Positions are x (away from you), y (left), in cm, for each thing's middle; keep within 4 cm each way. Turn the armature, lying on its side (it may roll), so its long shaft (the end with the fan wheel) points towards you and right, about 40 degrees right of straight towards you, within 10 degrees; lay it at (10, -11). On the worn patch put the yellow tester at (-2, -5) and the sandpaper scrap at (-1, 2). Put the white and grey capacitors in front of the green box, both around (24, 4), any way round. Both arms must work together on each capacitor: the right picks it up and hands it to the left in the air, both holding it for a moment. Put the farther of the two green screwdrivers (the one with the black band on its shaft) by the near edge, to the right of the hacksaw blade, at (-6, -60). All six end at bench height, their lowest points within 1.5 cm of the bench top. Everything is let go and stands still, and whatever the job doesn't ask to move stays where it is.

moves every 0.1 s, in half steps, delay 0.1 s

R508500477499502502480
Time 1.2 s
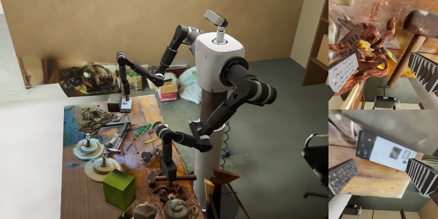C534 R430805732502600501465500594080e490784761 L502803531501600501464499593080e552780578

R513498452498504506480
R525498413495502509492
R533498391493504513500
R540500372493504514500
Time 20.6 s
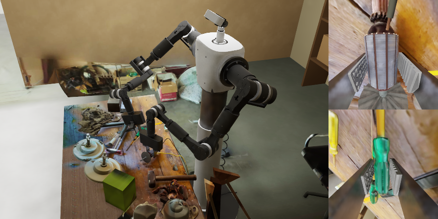C534 R459822653530594487414533540024e468758743 L480822599500600499580500440038e549778558

R500500500500500500477 L500500500500500500463
R500500500500500500477 L500500500500500500463
L500500500500500500463
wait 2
R500474500
R499450502
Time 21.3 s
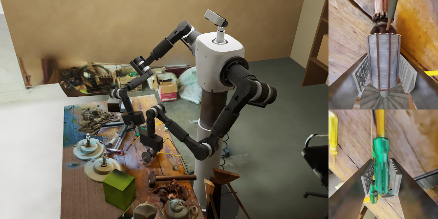C534 R459822654530594487414533539024e467758744 L480822599500600499580500440038e549777558

R503438539498490499490 L500476500
R505434580499480502490 L500454500
R503464616501476503490 L496444499500474500490
R506490632499472502490 L497442497500448500490
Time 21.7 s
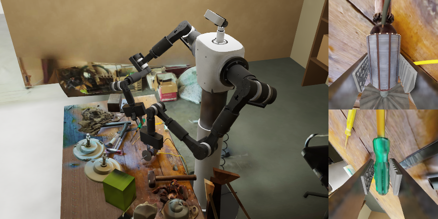C534 R461809666531594490410533528024e465756755 L481815598502600498585498447038e548777560

R509504641500472500490e505516612 L497462501501440503490
R509504641502472501490e511512610 L497482501501436503490
R510504638502472501490 L500494500502436501490
R511504642502470501490 L500498500502436501490e506506519
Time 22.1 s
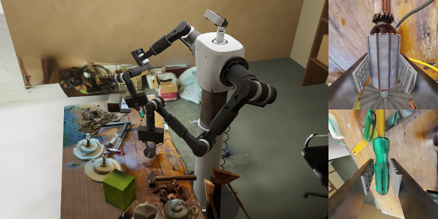C534 R464809695533594497406533506024e465756777 L480810597501600498600499493038e548778567

R509504641502472501490 L502500501503436499490e505504510
R511502642502472501490 L500500494500436500490
R511510640502472501490 L499500496500436500490
R512518638502472501490e535474610 L502500501502436501490
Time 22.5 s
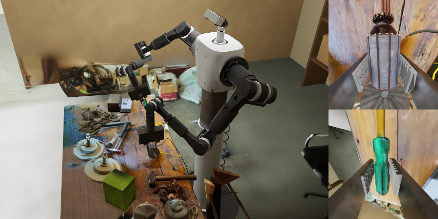C534 R467810723532595505407533484024e468752799 L480809596500600498591500542038e550780571

R508542596502484501490e535492574 L502500501502436501490e505504510
R504562554503494499490 L502500501502436501490e502500501
R505554523 L500500489500436500490
R506538508 L500500494500436500490
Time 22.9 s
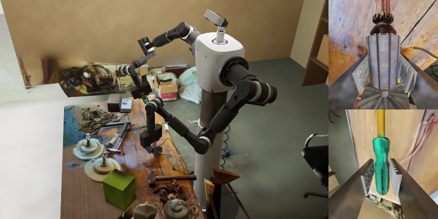C534 R468819737532594509409533476024e473751811 L480810595500600499559501581038e551781576

R504518501 L501500498500436500490e501500515
R502506501 L500500500502436501490e501500504
L498498493500436500490
L499498496500436500490
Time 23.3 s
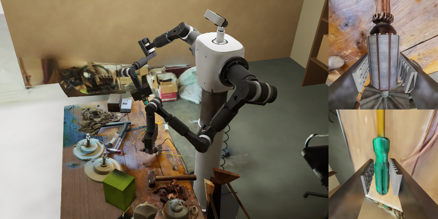C534 R468821737532594509409533476024e474752811 L480810593501600499512501599038e552781580

L500500500502438501490e502500513
L502500501502436501490e501500504
Re492488504 L501500492500436500490
Re492486504 L499500496500436500490
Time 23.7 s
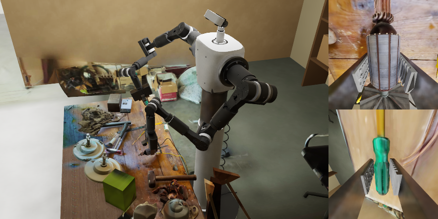C534 R469822737533594509409534476024e474752811 L480810592500600499463501593038e553782584

L500500500503436499490e501498515
L500502500503436499490e501500504
L500510494500438500490
L500520494500436500490
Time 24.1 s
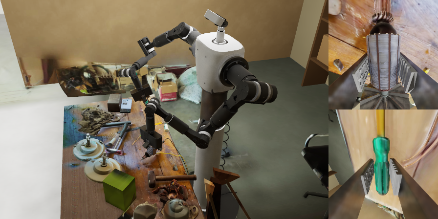C534 R469822737532594509409533475024e473751811 L480810591501600499423501564038e554782588

L502540501500456500490e518512498
L501556503500476500490e522518474
L505550493498490499490
L503536497
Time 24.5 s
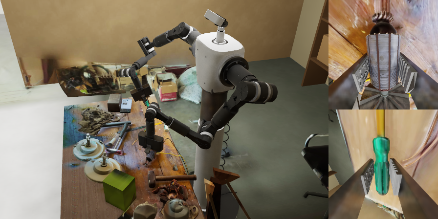C534 R468822737532594509409533475024e473750811 L481820591501600499410501544038e557784588

Re495488502 L503520499e504506472
Re495490502 L503506499e499504474
R500500500 L500500500500500500490
R500500500 L500500500500500500490
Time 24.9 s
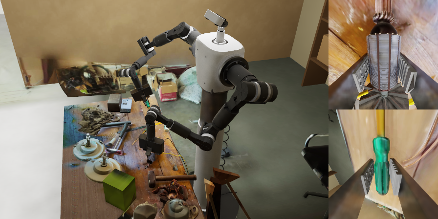C534 R469822737532594509409533475024e473750811 L481822591501600500410501544038e558785586

L497502508
hold
hold
hold
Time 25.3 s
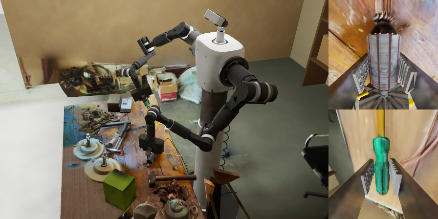C534 R469822737532594509409533475024e473749811 L481822591501600500410501544038e558785585

R500500500500500500517 L500500500500500500521
R500500500500500500517 L500500500500500500521
R500500500500500500511 L500500500500500500515
hold
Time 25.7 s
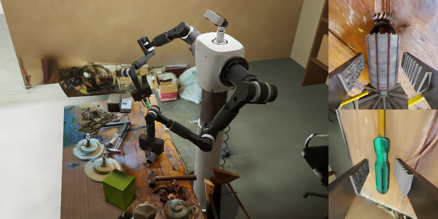C534 R468822737532594509409533475040e472749811 L481822591501600500410501543058e557785585

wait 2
R492476497 L500478500
R485452495 L500458500
R499438455501502498500 L481428510511520510500e472484460
R518434419501504496500 L465406519521538518500e464478440
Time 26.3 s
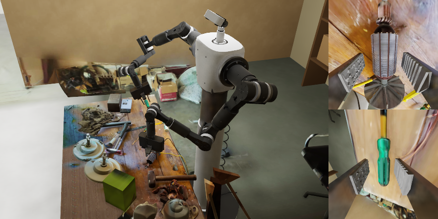C534 R468814735534594510409535478040e470749807 L480814594499600505413496549058e554783583

R544454390499504496500 L455408514526552522500
R560476379499504496500 L447414524535562521500
R569486374499504497500 L445416523536560524500e455460429
R570486374500504500500 L445416523537558528500e458456421
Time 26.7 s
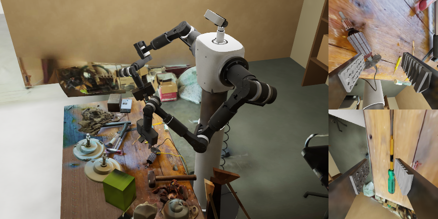C534 R478807711536593508409537483040e466754788 L470795601491594533445468577058e547777572

R570486376495504513500 L450424514533552531500
R568486376493504525500e513534381 L452426517535544534500
R571484379493502531500e517530374 L455430520537536532500
R575482374489502536500 L454432522540532529500e481472457
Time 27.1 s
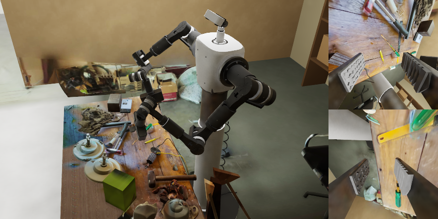C534 R491805687520598505403521488040e467760764 L460779606487578561486437577058e541770562

R563498389490502533500 L461452533535526521500e483472464
R558512404492502527500 L466474530528518512500
R537526445496500516500 L480494533517510506500
R519532481 L491510526
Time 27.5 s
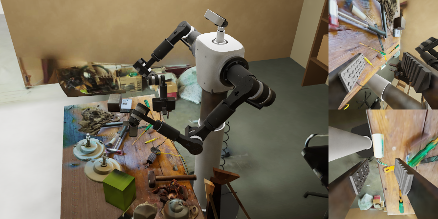C534 R501807667500600499401500490040e471763745 L453772613489561578504422562058e538766559

R504522499 L498510516e503500486
R502506501 L501504504e501496479
L502506494
hold
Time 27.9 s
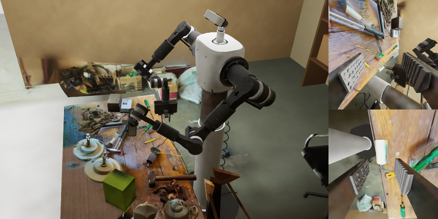C534 R502810668500600500401500490040e473764744 L453774615489561579505421561058e538766558

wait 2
R501520503
R502538505
R504554508
R502564505501502498500
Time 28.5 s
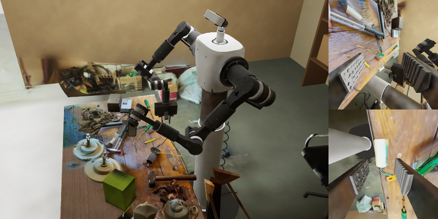C534 R502816668500600500401500490040e474766746 L453774615489561579505421562058e538766558

R502552505
R501536504
R499518502
R502506501
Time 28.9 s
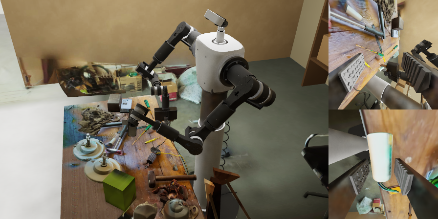C534 R502824669501600500400501491040e476769749 L453774615489561579505421562058e538766558

R500500500
hold
hold
R500500500500500500460
R500500500500500500460
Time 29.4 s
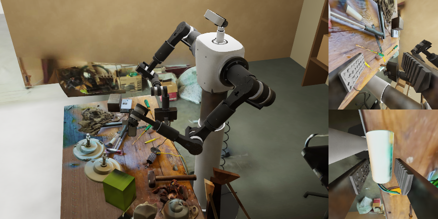C534 R502825669501600500400501490024e476769749 L453774615489561579505421562058e538766558

R500500500500500500477
R500500500500500500477
R500500500500500500477
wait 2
R500476500
R500452500
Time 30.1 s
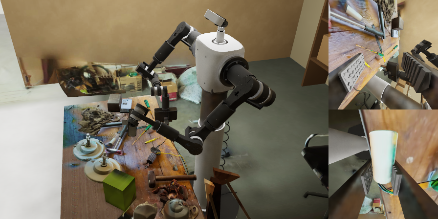C534 R503824669501600501401501490024e475767748 L453774615489561579505421562058e538766557

R487418489499488504490
R471392479498478506490 Le499492472
R438410454496452511490 Le501492468
R412438437492428516490 L500504494
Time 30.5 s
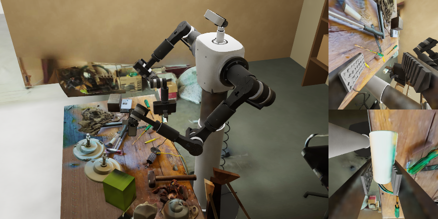C534 R496806665498600500405498469024e469758743 L453774615489561579505421562058e539766556

R402454435492422516490
R398460434490422516490
R396462435479430522490 Le499492472
R390462433467434526490 Le499490472
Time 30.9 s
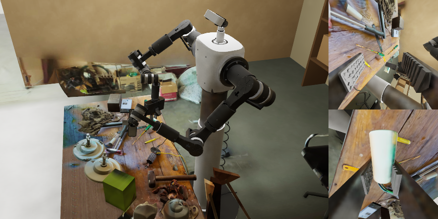C534 R476797649490598483440481422024e460745744 L453774616489560579505421561058e539766554

R389462435454444528490e480498584 L499502496
R391464438444454527490e496526607
R400470447442462520490
R402476452442464513490
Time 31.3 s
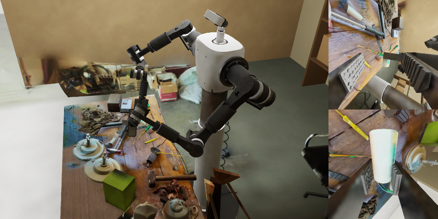C534 R455788633486579440482439423024e457745759 L453774615489561578505421562058e539765551

R424486469457474508490
R443496482471486503490 L500502500e499490480
R473500492485494499490 L501502498e498492482
R491504501 L499502496
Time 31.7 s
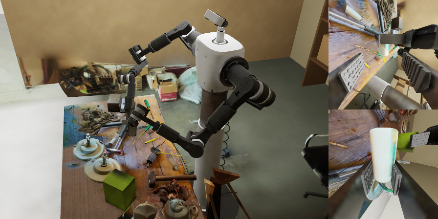C534 R444785627494562421495421439024e459750769 L453774615489561579505421562058e539764550

hold
hold
hold
hold
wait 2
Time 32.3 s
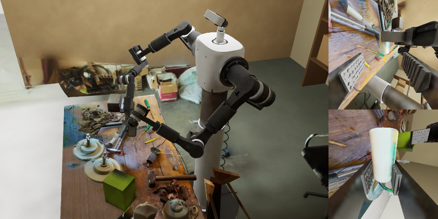C534 R444786627494562422495421439024e460750769 L452774615489561579505421562058e539764549

hold
L500508511501500498490
L498514523501500498490
L496526541
L495534556
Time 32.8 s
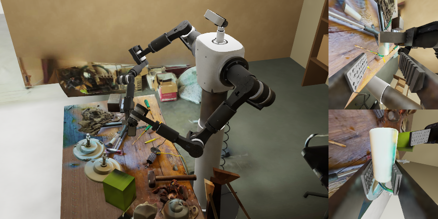C534 R444786627494562421495421439024e460750769 L451776619489561579504421562049e538765551

L498534552
L499530544
L497524531e497498501
L500518523e497496490
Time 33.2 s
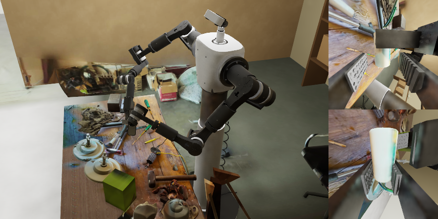C534 R444786627494562421495421439024e460750769 L451782629489560579504421561049e538766556

L500512506
hold
hold
hold
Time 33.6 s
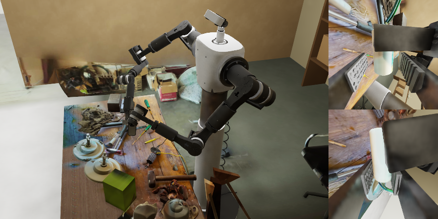C534 R444786627494562421495421439024e460750769 L451784630489561579504421561049e538766555

hold
L500500500500500500460
L500500500500500500460
L500500500500500500467
L500500500500500500474
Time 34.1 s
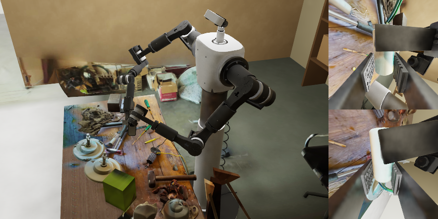C534 R444786627494562421495421439024e460750769 L451784630489561579504421562026e538766555

L500500500500500500474
L501500503500500500474
L500500500
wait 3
R500500500500500500527
R500500500500500500527
R500500500500500500519
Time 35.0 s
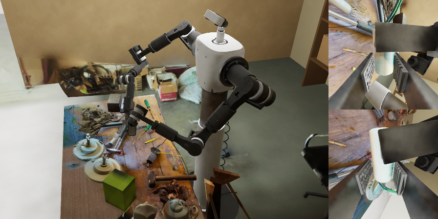C534 R444786627494562422495421439050e460750770 L451784630489561579504421562026e538766555

hold
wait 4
R501486520 L502486482
R503472539502502501500 L505472463
R486482546515526495500 L507482426482518504490
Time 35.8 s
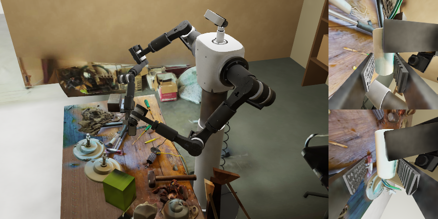C534 R445783631494562421494421439051e459749770 L452782627490560579504421561026e537763552

R471496547526550488500 L508496395464534506490
R472508526528556482500 L499512383451544512490
R472520507527560478500 L498530387446552519490
R473524499520560473500 L499536391449552524490
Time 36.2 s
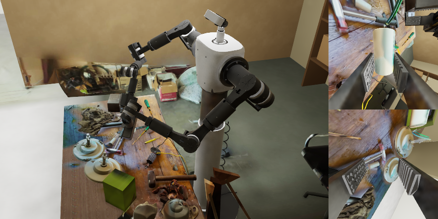C534 R437787640474580445455440434051e457745765 L454785604506582556534445576026e531750543

R473526497517562470500e513514411 L499538389449554529490
R473530499512564466500e521520418 L502540393460562528490
R478532496506564464500 L503540397469568527490e515496465
R475534499501566462500 L505538404482570521490e516500467
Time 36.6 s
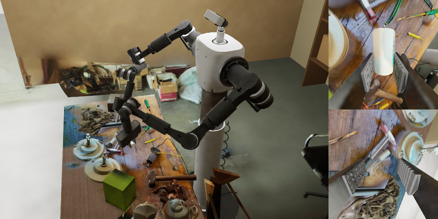C534 R430793641474591467416462462051e459747749 L453793582504597526577481561026e529743536

R473530499497568461500 L505534415491574514490
R472534501490568462500 L505534415494574511490
R472536501485568465500 L503532414496574511490
R474548501484562469500 L503532414499574510490
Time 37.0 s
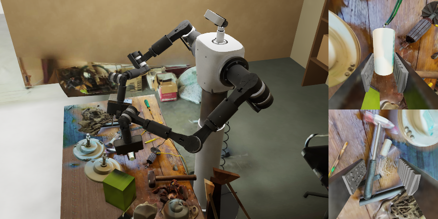C534 R424800641484595472402488513051e463751741 L454801565507598518599492507026e531741530

R474554495483554475500e531542485 L504532417499576510490e511498481
R486550493492530487500e527532484 L504554423501570509490e512512490
R500542489498508495500 L505578434504564508490
R501522492 L507580458501534503490
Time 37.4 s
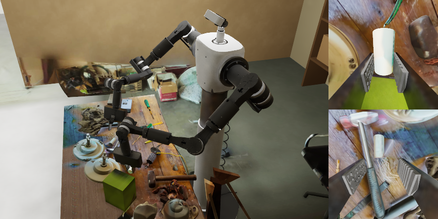C534 R420810640487594469407500538051e467756739 L454811549508599515588500452026e533741526

R501506498 L506574483500508500490
L503554497
L504538501
L501518503
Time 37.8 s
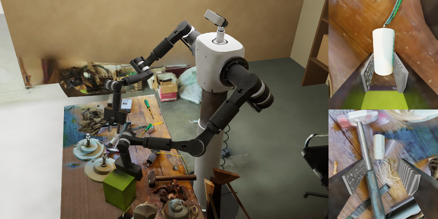C534 R420810640487594469407500538051e468757738 L455823546508599515586500449026e534744527

L502504501e499508510
L502502501
L501504503
hold
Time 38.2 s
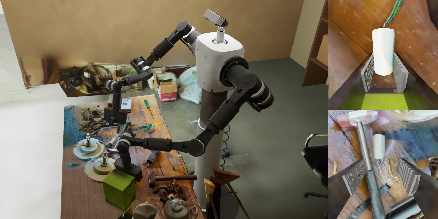C534 R420810640487594469407500538051e468757738 L455823546508599515586500449026e535745528

hold
R498500482500500500486
R494498464500500500485
R490516445501500498494
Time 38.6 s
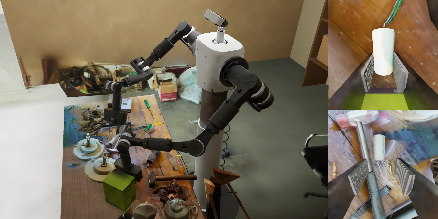C534 R420811637488594469407500538038e469755734 L455823546508599515586500449026e534745528

R486534433
R493542449
R499548468
R500540483
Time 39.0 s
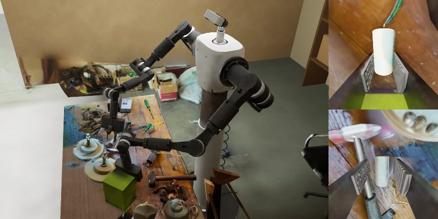C534 R417820627488594469407501538038e471751723 L455823546508599515586500449026e534745528

R500530489
R500514494
hold
hold
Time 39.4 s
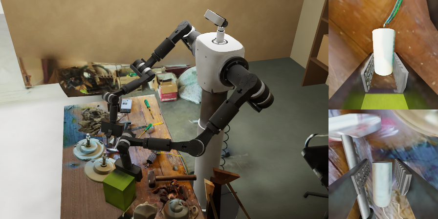C534 R416824626488594469408501538038e472750720 L455823546508599515586500449026e534745528

hold
R500500500500500500463 L500500500500500500514
R500500500500500500463 L500500500500500500514
R500500500500500500475 L502502501498500499510
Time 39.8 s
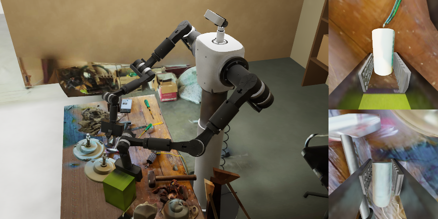C534 R416824626488594469407501538026e472750720 L455823546508599515586500449040e534745528

R501500498500500500475
R500500500500500500475
hold
L497476497
L494452494
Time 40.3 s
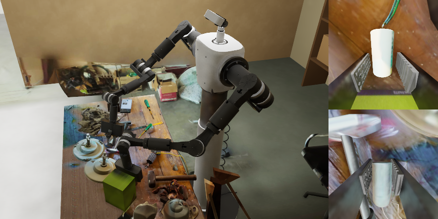C534 R416824625488594469407501538026e472750720 L456823546509599514586499449040e534744528

R500476500 L490416488500498500500
R500454500 L487388483
R508418496501486509490 L480384508499468497500
R515394501503472514490 L479394535496440494500
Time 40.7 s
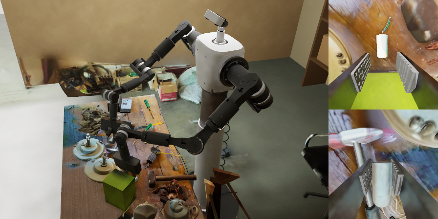C534 R418814625488594469406499534026e470749722 L454803545510599514592497460040e532739527

R527412503504450525490 L484428558496430492500e478500539
R538440505502432535490 L485454571497424490500e479516552
R546464508500428536490 L487470583500424487500
R545474510495428537490 L486472580502424488500
